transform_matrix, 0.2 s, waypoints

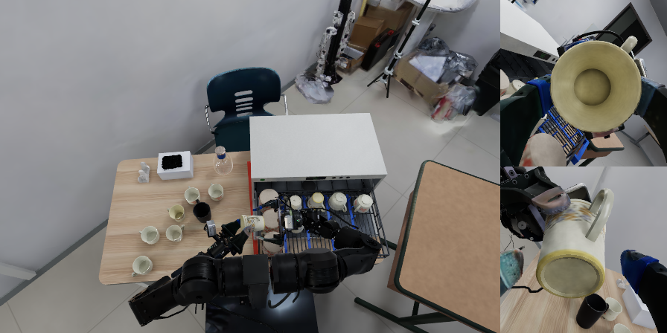R 187 -4 318, -9 98 18, 91 1 41, 82. L 185 25 326, 54 -79 29, -69 -22 69, 62. Camera -129 16 1263, 50 -2 -87, -7 -100 -2
right matrix: -0.400 0.912 -0.089 0.187 -0.204 0.006 0.979 -0.004 0.894 0.410 0.183 0.318; gripper: 0.082
left matrix: 0.483 -0.687 0.543 0.185 0.575 -0.219 -0.788 0.025 0.661 0.693 0.289 0.326; gripper: 0.062

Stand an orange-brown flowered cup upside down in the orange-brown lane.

right matrix: -0.400 0.912 -0.089 0.187 -0.205 0.006 0.979 -0.003 0.893 0.409 0.185 0.318; gripper: 0.081
left gripper: 0.021
